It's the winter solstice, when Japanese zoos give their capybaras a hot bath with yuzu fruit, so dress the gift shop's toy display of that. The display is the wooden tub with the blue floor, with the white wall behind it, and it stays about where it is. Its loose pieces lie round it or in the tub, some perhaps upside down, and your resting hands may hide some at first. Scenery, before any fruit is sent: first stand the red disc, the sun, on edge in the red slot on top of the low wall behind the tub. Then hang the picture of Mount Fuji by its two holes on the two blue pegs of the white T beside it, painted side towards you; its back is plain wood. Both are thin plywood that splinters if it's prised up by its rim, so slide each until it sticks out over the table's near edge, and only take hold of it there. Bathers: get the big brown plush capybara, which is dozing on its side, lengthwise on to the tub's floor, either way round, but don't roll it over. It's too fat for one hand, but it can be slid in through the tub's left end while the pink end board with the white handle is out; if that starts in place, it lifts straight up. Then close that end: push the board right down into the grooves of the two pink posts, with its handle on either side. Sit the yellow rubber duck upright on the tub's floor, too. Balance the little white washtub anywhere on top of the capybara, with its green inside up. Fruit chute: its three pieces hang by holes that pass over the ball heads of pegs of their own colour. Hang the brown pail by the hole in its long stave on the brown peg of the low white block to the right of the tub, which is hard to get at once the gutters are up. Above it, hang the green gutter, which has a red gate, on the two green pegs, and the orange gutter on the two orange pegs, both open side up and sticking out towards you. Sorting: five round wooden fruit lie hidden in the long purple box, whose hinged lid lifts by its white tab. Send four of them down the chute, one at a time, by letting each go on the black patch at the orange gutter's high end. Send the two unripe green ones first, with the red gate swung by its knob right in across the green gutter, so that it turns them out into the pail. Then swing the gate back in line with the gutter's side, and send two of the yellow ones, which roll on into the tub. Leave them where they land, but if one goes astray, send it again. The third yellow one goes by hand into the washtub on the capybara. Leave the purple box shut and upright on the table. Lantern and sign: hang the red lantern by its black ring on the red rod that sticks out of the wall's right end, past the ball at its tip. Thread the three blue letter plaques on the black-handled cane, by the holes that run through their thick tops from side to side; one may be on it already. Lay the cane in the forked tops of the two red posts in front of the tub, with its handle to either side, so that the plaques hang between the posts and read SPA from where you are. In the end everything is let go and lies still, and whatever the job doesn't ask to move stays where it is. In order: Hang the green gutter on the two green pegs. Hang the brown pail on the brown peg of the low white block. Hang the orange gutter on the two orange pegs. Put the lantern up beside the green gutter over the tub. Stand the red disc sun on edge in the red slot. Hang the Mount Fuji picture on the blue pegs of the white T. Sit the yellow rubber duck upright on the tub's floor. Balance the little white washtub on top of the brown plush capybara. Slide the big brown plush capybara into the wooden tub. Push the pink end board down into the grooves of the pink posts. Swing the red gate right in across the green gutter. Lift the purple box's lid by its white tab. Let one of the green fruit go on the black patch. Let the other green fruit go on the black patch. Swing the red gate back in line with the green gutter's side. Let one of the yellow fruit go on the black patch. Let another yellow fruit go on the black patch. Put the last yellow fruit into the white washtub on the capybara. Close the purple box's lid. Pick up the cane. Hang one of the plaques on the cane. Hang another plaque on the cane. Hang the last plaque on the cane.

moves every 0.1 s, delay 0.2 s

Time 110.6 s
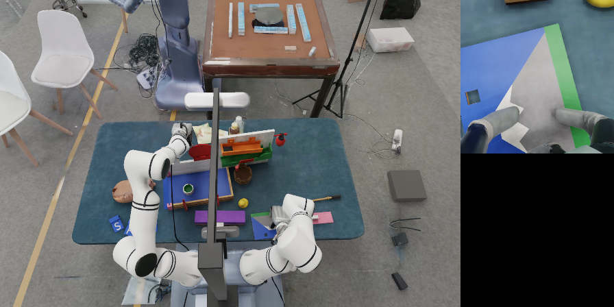C558 R547822349465594505513500599035e564739335 L454761420539592492489514598017e446662337

R501504478
R500504484
R500504486
R500504485e514505486
R500504485e517505484
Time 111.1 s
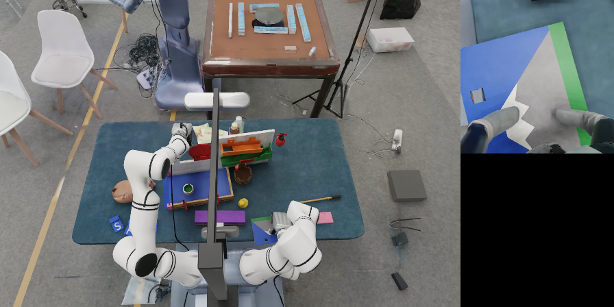C558 R547822342465594504513500599035e569743329 L454761420539592492489514598017e446662337

R500504488
R500504489
R500504488
R500504487e515504484
R500504489e519502483
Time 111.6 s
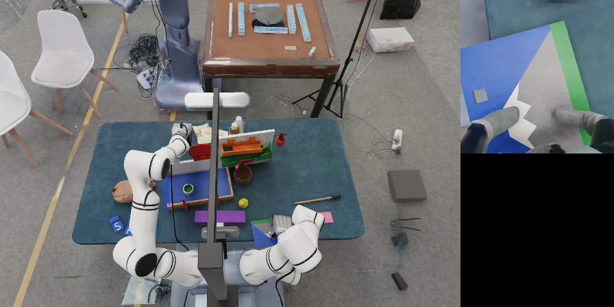C558 R548822339465594505514500599035e573744325 L454761420539592492489514598017e446662337

R501504492
R500504494
R500504495
R500504495
R500504495
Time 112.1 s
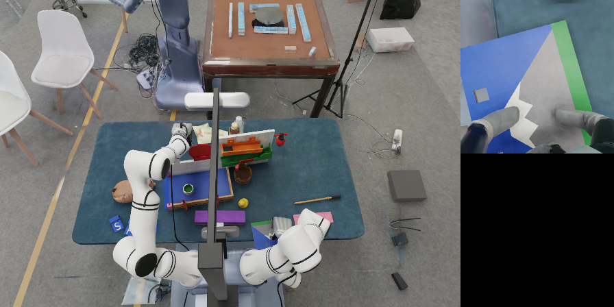C558 R548822337465594504513500599035e578745320 L454761420539592492489514598017e446662337

R500504495
R500504495
R500504495
R500504495
R500504495
R500504494
R500504494e513500487
R500504491e516500483
R501504488
R500504489
R500504491
R500504493e505500493
R500504494e505500493
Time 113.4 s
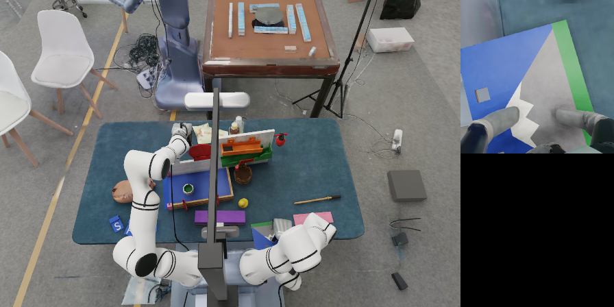C558 R548822335465594504514500599035e581745316 L454761420539592492489514598017e446662337

R500504495
R500504495
R500504495
R500504495
R500504495
R500498495
R500492495
R501484496498501502500
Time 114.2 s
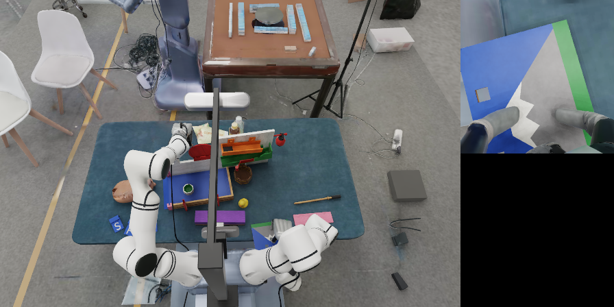C558 R548822334465594503513502599035e583744315 L454761420539592492489514598017e446662337

R502479498498504505500e521487491
R503485494496507509494e527484486
R504493491494510513494
R504497489492511513500
R504497489492511513500
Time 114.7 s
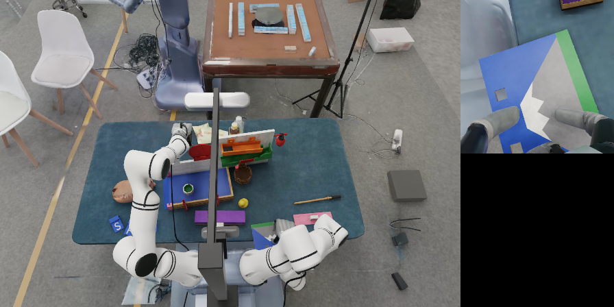C558 R548816331454589500521511597032e590739313 L454761420539592492489514598017e446662337

R504498489492511514500
R504499488492510513500
R504499487492510513500
R504498487492510513500e516479492
R504498488492510513500
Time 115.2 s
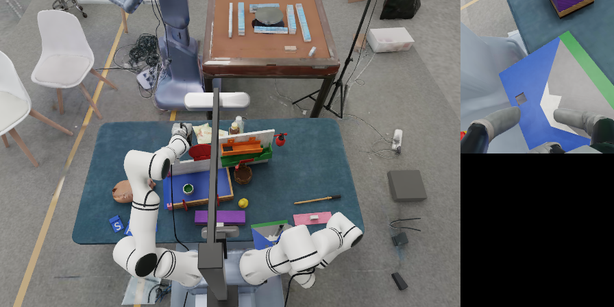C558 R550815325431572500536533587032e599729311 L454761420539592492489514598017e446662337

R503498489492511514500
R504498488492510514500
R505498487492510513500
R505499487493509512500
R503499487493509513500
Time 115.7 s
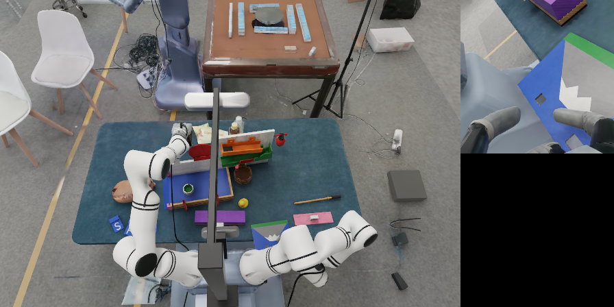C558 R551814320416555507541553574032e604720309 L454761420539592492489514598017e446662337

R504499487492510513500
R504499487492510513500
R504499487492509513500
R504499487493509513500
R504499487493509513500
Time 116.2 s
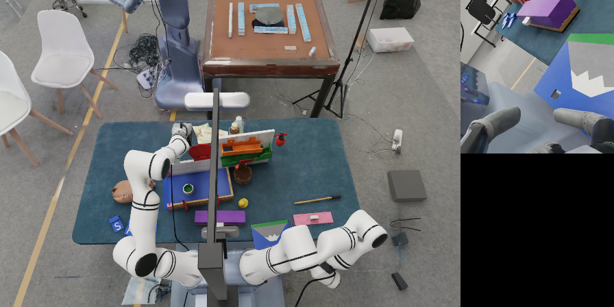C558 R553813314407531520537574556032e607713306 L454761420539592492489514598017e446662337

R503499486492509513500
R504499486492508513500
R504498486493509513500
R504499486493509513500
R502499486493509514500
